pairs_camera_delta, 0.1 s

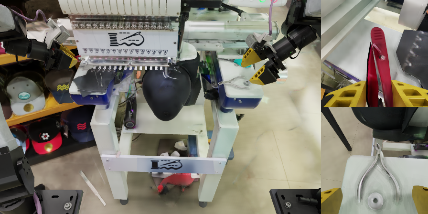R 276 -109 745, -73 52 45, -8 -71 70, 75. L -296 -162 809, 74 10 66, 47 62 -62, 25. Camera 510, 0 -69 -72

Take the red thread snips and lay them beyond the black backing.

R: position x=+0 y=+0 z=+1 rotation rx=+0.2 ry=+0.1 rz=+0.0 grip=+1 | L: position x=+1 y=+2 z=+1 rotation rx=-0.4 ry=+0.0 rz=+0.0 grip=-25
